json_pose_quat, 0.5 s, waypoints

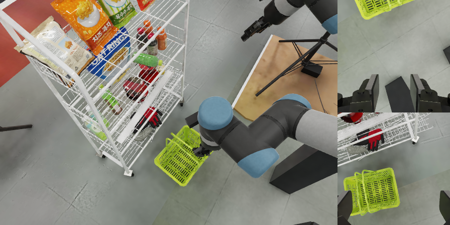R 542 -236 1013, 39 -2 -92, -34 -93 -12, 85. L 467 190 889, -8 -15 -99, -49 -85 17, 32. Camera 437 509 1620, 27 -43 -86, -85 -53 0
{"right": {"position": [0.542, -0.236, 1.013], "rotation": [0.024, -0.963, 0.180, -0.198], "gripper": 0.085}, "left": {"position": [0.467, 0.190, 0.889], "rotation": [0.083, 0.962, -0.259, -0.020], "gripper": 0.032}}

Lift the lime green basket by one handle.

{"right": {"position": [0.684, -0.221, 0.898], "rotation": [0.045, -0.941, 0.044, -0.333]}, "left": {"position": [0.557, 0.155, 0.698], "rotation": [0.140, 0.973, -0.182, -0.022]}}
